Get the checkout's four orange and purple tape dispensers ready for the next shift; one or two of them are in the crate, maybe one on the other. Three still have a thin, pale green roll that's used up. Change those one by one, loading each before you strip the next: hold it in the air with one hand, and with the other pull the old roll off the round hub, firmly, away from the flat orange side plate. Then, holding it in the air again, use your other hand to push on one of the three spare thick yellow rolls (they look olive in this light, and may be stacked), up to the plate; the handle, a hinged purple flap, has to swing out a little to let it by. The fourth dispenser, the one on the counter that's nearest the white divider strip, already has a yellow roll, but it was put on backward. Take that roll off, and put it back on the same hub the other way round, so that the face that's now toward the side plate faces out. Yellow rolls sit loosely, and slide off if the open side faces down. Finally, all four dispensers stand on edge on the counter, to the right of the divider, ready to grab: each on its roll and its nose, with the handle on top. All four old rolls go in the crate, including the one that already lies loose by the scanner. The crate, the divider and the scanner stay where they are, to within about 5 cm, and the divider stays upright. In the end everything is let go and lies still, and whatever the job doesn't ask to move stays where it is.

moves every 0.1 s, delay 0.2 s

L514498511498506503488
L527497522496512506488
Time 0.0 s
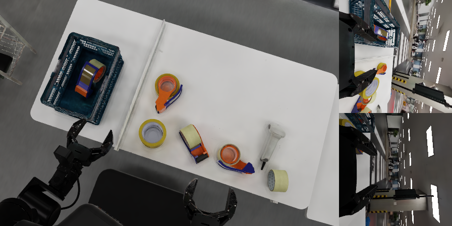C579 R540743249525485596597501475100e511714119 L445777297541530586591489460100e376728176

L542487538496518509473
L550487545495522511479e492535588
L553490551494526515475e500532615
L550499551492528520484
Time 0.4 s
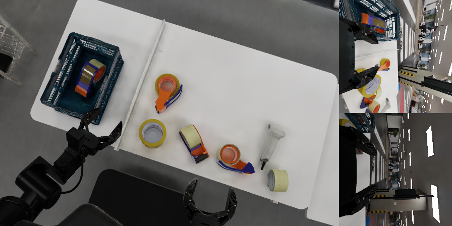C579 R540743249525485596597501475100e511714119 L460778308556544570580494440077e375735198

L541509551490528524481
L535518549489528526487
L527527545488527529491
L521532543489526531500
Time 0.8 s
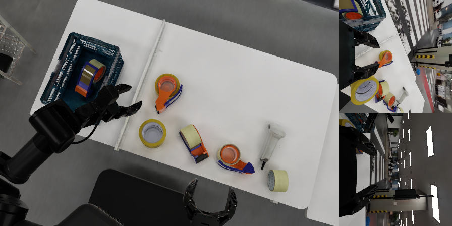C579 R540743249525485596597501475100e511714119 L478783325560572536549503413055e383736246

L515528537491521527500
L509523531493517523500
L501514518497508513500
L496505510500502505500
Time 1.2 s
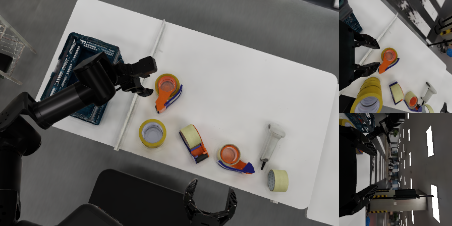C579 R540743249525485596597501475100e511714119 L487795337537593507517501402052e402719278

L495502502
hold
hold
hold
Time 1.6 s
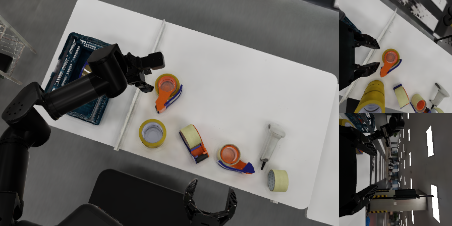C579 R540743249525485596597501475100e511714119 L486796339533594507516501401052e409715281

hold
L502504506501493496500
L505507510501486491500
L507509508499484489500
L507509508499485489500
L505505505500491493500
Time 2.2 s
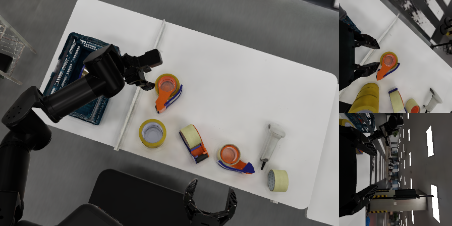C579 R540743249525485596597501475100e511714119 L488798343542590515533500406052e408719279

L502503500499497498500
L502500499
L502499499
hold
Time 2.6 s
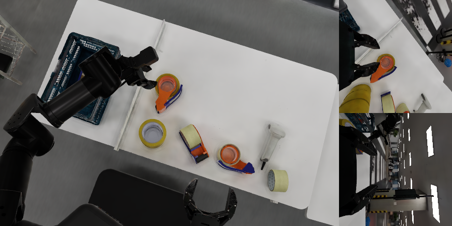C579 R540743249525485596597501475100e511714119 L488799344544588517538499407052e409722276

hold
L511505504499499499500
L521511509498497498500
L528518513498496498500
L527524515498496499500
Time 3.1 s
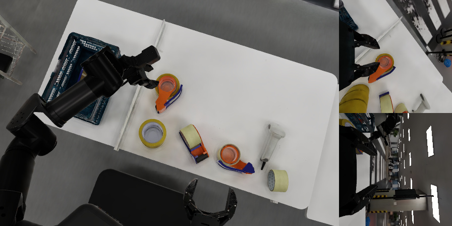C579 R540743249525485596597501475100e511714119 L493801346545588516539497408052e414721277

L515529509498497500500
L501534502
L493530500
L496522498
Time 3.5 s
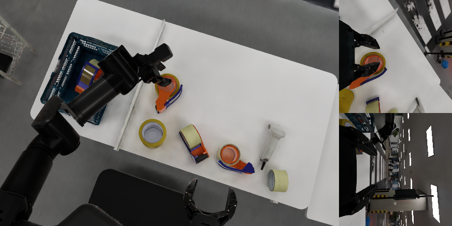C579 R540743249525485596597501475100e511714119 L501811349546587516542495409052e429719277

L498510500500500500460
L498504500500500500460
L498501501500500500460
L498501500500500501475
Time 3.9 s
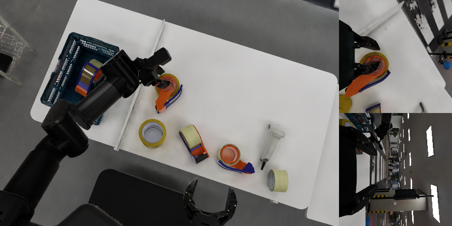C579 R540743249525485596597501475100e511714119 L501817349546587516542494410026e434718276

L498501500500499501475
L499501500500499501476
hold
hold
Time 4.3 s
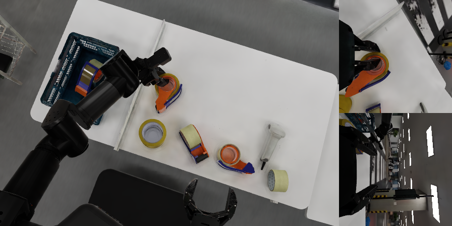C579 R540743249525485596597501475100e511714119 L501817349546588516543494410025e435718276

hold
hold
R492502505499495500500 L499488500
R484505509498490500500 L499474500
R480505512497488499494e540501499 L504454501503502492490
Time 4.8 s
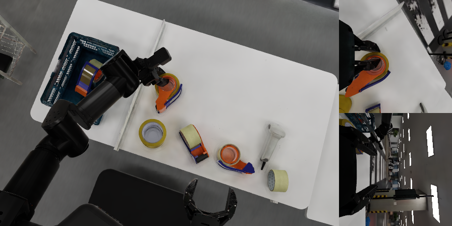C579 R539744250522486596597501477100e514714119 L499816348544588516543494410025e430719276

R480504512497488499494e544501501 L510442499506504485490
R479503512498488500492 L505440495509505475490
R479504512498488500494 L506439491512507467490
R479505512497488500494 L501441488513507464490
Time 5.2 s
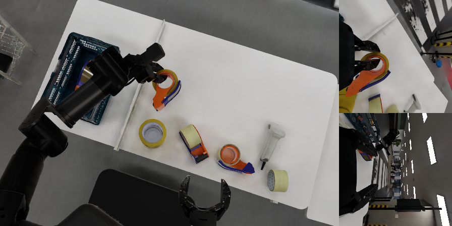C579 R530747255504491600600499496093e527714119 L500794348566572520537492407025e409727271

R480504512497488500500 L501442487512507464490
R486502509499491500500 L502442483512507464490e475517470
R492500505500495499500 L502442480513506465490
R496501502 L505446471513506468490
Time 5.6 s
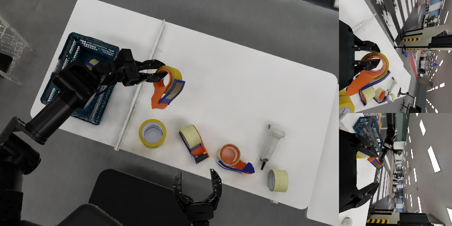C579 R524748259490494599600499510089e532715121 L501773343592532521524493403025e394735261

R498500501 L509447465512506470490
R498499501 L513450459511505474490
L514454457511504478490
L516456452510504481490
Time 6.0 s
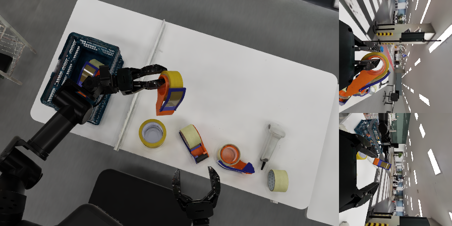C579 R523749259489494599599499511089e534716122 L504752329598488514515502401024e395741251

L518457451510503483490
L519460449510503484490
L519461449509503485490
L515467458507503488490
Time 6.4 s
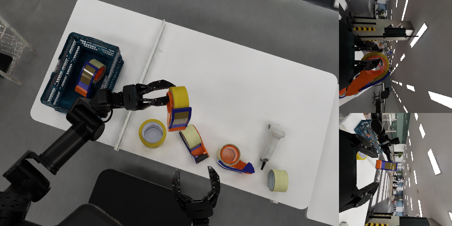C579 R523748259489494599599499511089e534716122 L511736309593463506512513402024e401746242

L511472467506502489490
L505483483504501494490e503500503
L502493494e497498506
L499496501
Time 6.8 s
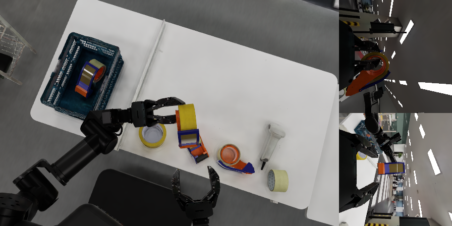C579 R523748259489494599599499511089e534716122 L516727295587451500511519402024e405748237

L500495500
L500495500
L500495500
L500496500
L500497500
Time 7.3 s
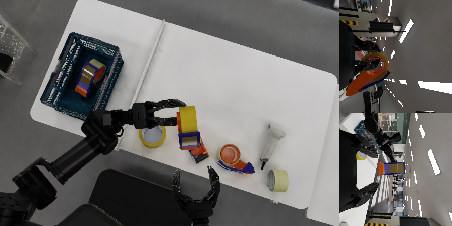C579 R523748259489494599599499511089e534716122 L516727295587451500511520403024e404748238

L500498500
hold
hold
hold
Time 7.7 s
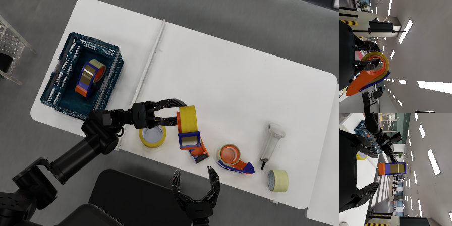C579 R523748259489494599599499511089e533717122 L516726295587451500511520403024e405748238

hold
R498501512503501498500
R495503524505501495500
R495501535504502496500
R496499540503501498500
R497495532
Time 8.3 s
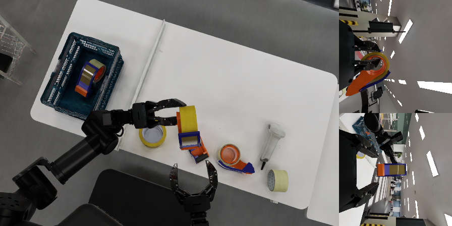C579 R521749267489491599599493511089e532723127 L516726295587451500511520403024e405748238

R498497523
R499499512500501501460
R500499504500501501460
R501500500500500500460e504499500
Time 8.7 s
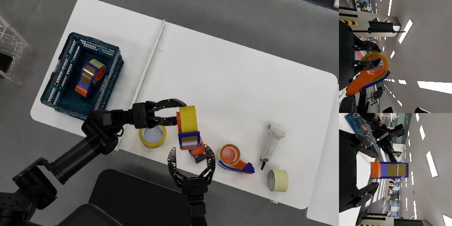C579 R520748277489489599599493510075e531731134 L516726295587451500511520403024e405748238

R501500500500500500460e505499500
R500500500500500500460
R500500500500500500460
R500500500500500500460
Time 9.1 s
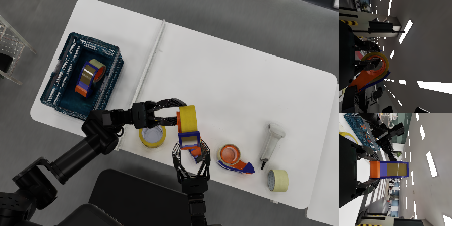C579 R520748278489489599599492510060e532731134 L516726295587450500511520403024e405748238

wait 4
L500500500500500500527
L500500500500500500527
L500500500500500500523
R501498500 L499502501500500500510
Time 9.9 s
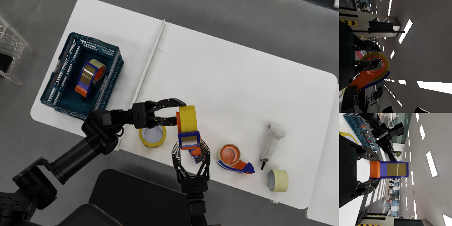C579 R520749277489490599599493510060e532731134 L516725295587450500511520403044e405748238

R501498500 L499502501
R500498500 L500502501
hold
hold
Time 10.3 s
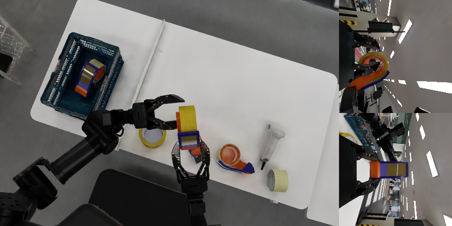C579 R520749277489489599599493510060e532731134 L516726295587450500511520403049e404748238

L486501498
L472502497
L460505496
L457504494500501501500
L467505494505506506505
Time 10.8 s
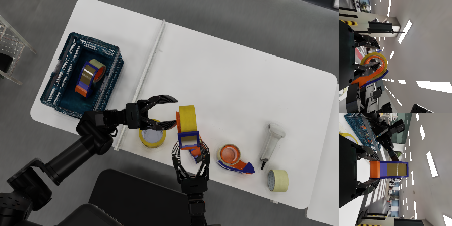C579 R520748277489489599599492510060e532731134 L504727294587450499511520403049e396746238

L479505495509510511505
R503500499500493496490 L488502498510511512508
R505500498500486491490 L492502498510511511506
R511500497500478484490 L494502497510511511508
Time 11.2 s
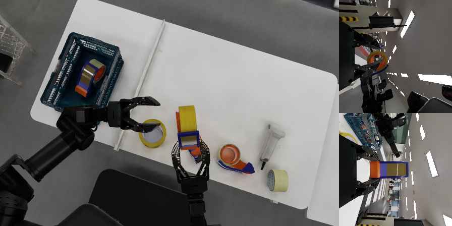C579 R520748277482490598598489517060e539729136 L496729292591464482494531405056e386742242

R512500495500472481490 L494503498509511511506
R517499496500470479490e571477529 L494503498509512511508
R517500496500470479490e564476536 L494503498509512511505
R516500498500473481490 L493503499510511511507
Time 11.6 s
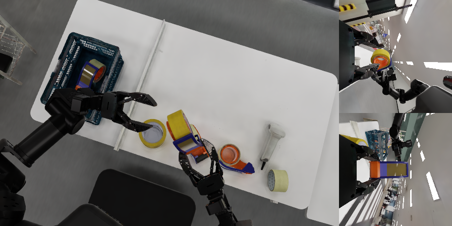C579 R523748274442500582577466554060e560723143 L493730291591482463472541413064e383736252

R515500499500477484490 L493504499510511511505
R510500501500488491490 L493505498509511512508
R506500502500496496490 L493504499509510512506
R501502500 L496502499506506507500
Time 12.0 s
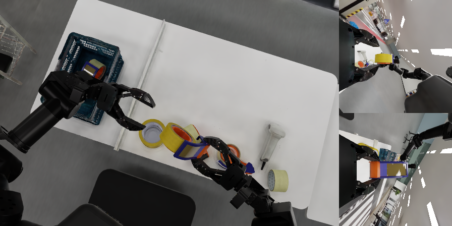C579 R527747273424512564553453571060e574718152 L491732290586499449455545423069e382731259

R502501501 L500500500502502502500
R502501501 L500503499
R502501501
hold
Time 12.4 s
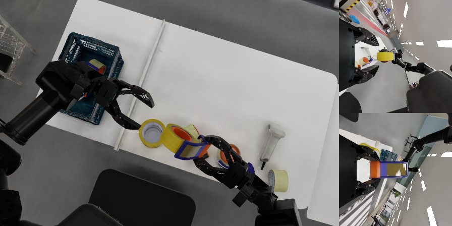C579 R527748273424513563551453572060e575717154 L489732290583507445448547428073e382729262

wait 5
L510502493
L520503487499499501500
L528503480
L531503478
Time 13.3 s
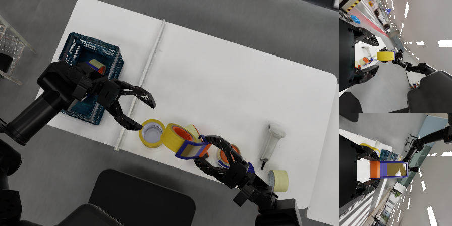C579 R527748273424513563552453572060e575717154 L493733288583508445448546428073e383729262

L525501481
L518500486
L509500494500500500460
L503500497500500500460
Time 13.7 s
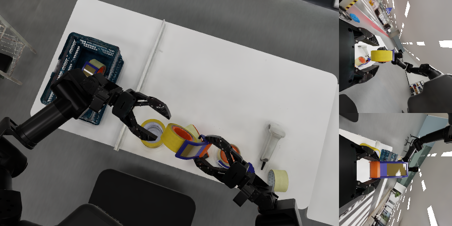C579 R527748273424513563552453572060e575717154 L503734281583508445448545428073e386731261

L500500500500499500460
L500499500500499500460
L500499500500500500460
L500499500500500500460
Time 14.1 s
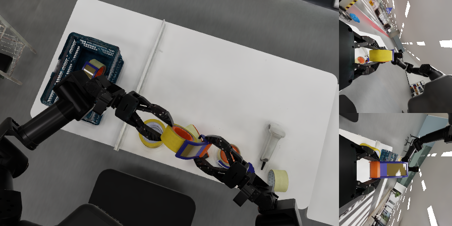C579 R527748273424513563552454572060e575717154 L504734280583508445448545427045e387732261

L500499500500500500460
L500499500
L500500500
L500500500
hold
L504496507
L508492513
L511489516
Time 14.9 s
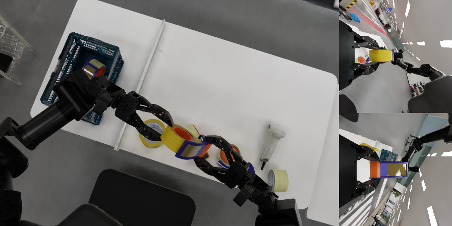C579 R527748273424513563552454572060e575717154 L505734281583508445448545428045e388731262

L511490516
L513489519
L514488521
L517483526
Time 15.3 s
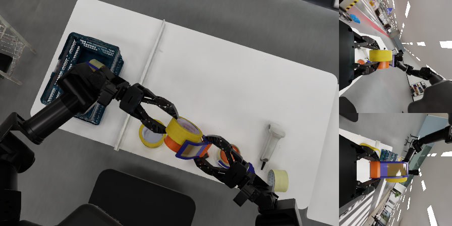C579 R527748273424513563552453572060e575717154 L509730287583508445448545428045e394730266

L519479529
L511470522496500499490
L501464513493499498490
R503510495504502496490 L493461505493499498490
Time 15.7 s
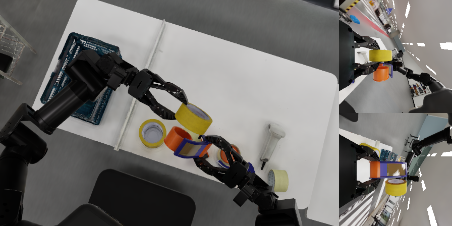C579 R527748273424513563552453572060e575718153 L515720297583506445448542426045e400726272

R505518490509503491490 L490459501493500498490
R512535482516505484490 L489458500493500498490
R517545477523507478490 L490459500493499498490
R520551476524508478490 L489459498490499499490
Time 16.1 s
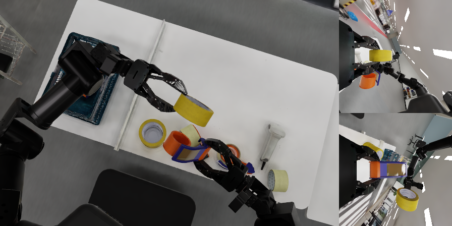C579 R528754269427514567545436562060e570721151 L512706298584498445449535421045e398724274

R516531486514506487490 L493475498494500500490
R518530486515507486490 L492476498494500500490e495499499
R519534483525508478490 L491479496485499502490e490501496
R521545478528510475490e453523498 L489479495480498504490
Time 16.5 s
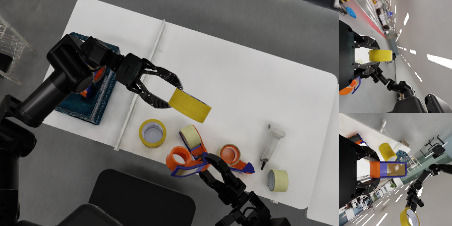C579 R533770261436513576528412539060e556732149 L509695297584492446449525418045e393722274

R524535485533512473490e464510490 L492500493479499507490
R522531484538511469490e469504485 L495510491480500507490
R516505496542511468490e469505488 L497523491479500509490
R508477509545509468490e470507495 L498526492479499509490
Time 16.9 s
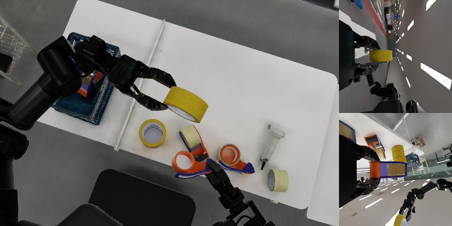C579 R540782259449506586507401511060e544737148 L506692294586484451450495413045e388722271

R496452523538506478490e478508503 L499532492480499510490
R493444534524504491490 L499535491480500510490
R498443538517504496490 L500537491480500510490
R498443538516504497490 L501538491479500510490
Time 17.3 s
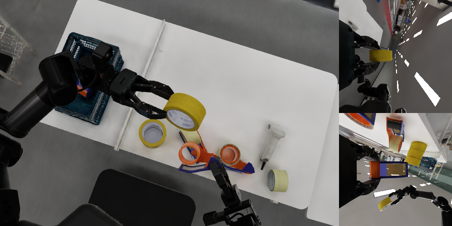C579 R542769267456478587475409465060e536740149 L506704291589483457454463419045e383725267

R498446536515504497490e506506515 L501539491479500510490
R498447535514504497490e511504516 L500540492479499511490
R496461526510501498490 L500537492481499510490
R497471519508501499490 L500534493482500509490e503511489
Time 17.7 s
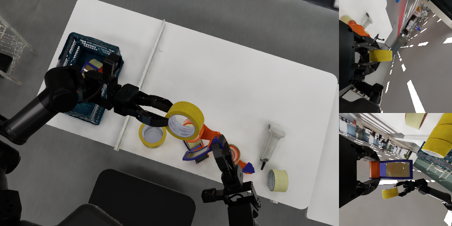C579 R542747282460463584468419450060e536743155 L506720287592485463463434434045e382728262

R500485510504501499490 L500520496489500505490e504508493
R500494503e505499500 L500504500497500501490
Re505498498 L500497502
L500498502
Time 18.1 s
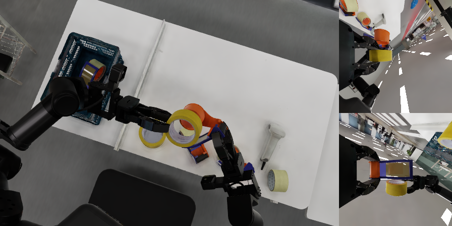C579 R541740287460458582467424445060e538744158 L506729285593487465469422446045e382731259

hold
hold
hold
hold
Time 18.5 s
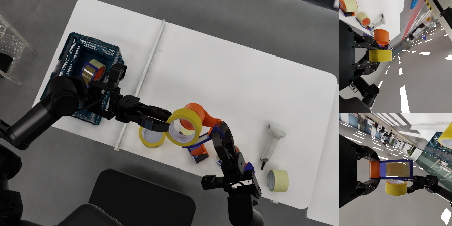C579 R541740286460458582467424445060e539744158 L506729286593487465469422445045e382731260

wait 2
L500504503496505495490
L499508507492510490490
L501514511490512489490
L501514512490513488490
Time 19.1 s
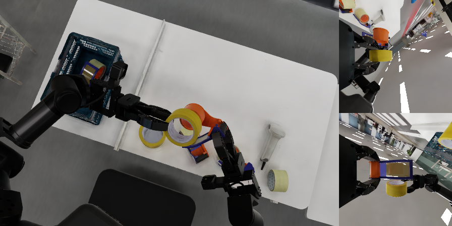C579 R541740286460458582467423445060e538744158 L506729286588478459458423452045e387731262

L503515513493509492490
L505516513496504497490
L504512510
L504510507
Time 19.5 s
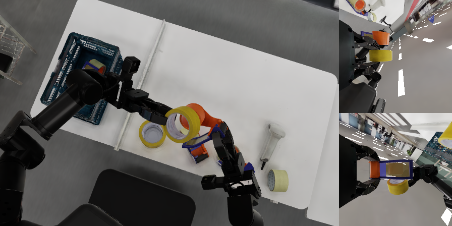C579 R541740286460458582467423445060e538744158 L506734291578462450443425467045e400730268

L503508505
L503507504
L504506502
L505505501
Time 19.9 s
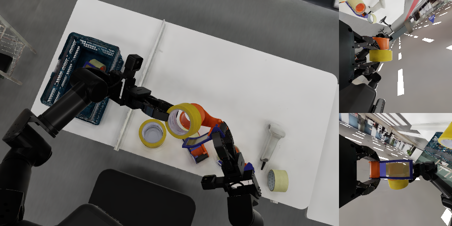C579 R541740286460458582467423445060e538744158 L508737293578462450443425467045e405730270

L506504498500499501490
L506503496501499502490
L505501495502498502490
L504500497503496503490
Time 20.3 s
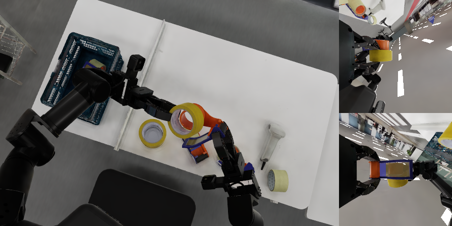C579 R541740286460458582467423445060e538744158 L510739293579464451444424466045e405730269

L502499496503495504490
R498500500 L501499495504495505490
R498500500 L501498495505495505490
L501498495505495505490
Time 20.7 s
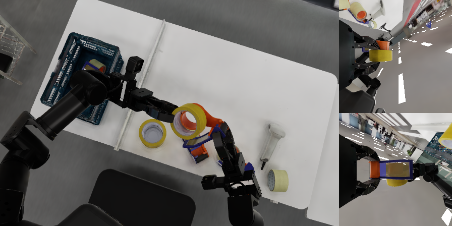C579 R542740286460458582467423445060e539744158 L511739292585471455452423458045e400731267

L501498495505495504490
L501499496505495504490
L502502499504495504490
L502505502504495504490
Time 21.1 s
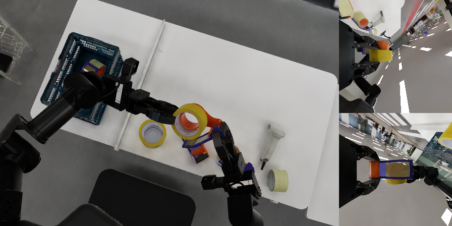C579 R541740286460458582467423445060e539744158 L512739292590481461461423449045e394732264

L501504501502497503490
hold
hold
hold
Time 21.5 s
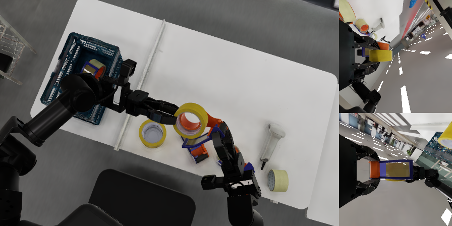C579 R541740286460458582467423445060e538744158 L512740293592486464467424444045e392732263

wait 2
L500500500
L500501501500500500508
hold
L501503503500500500514
L502504504500500500509
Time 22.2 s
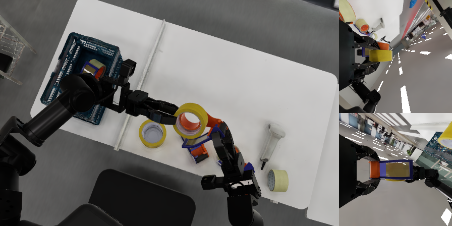C579 R541740286460458582467423445060e538744158 L512741293592486464467424445045e392732263

L504508507500500500507
L504512508
L504512508
L504511508
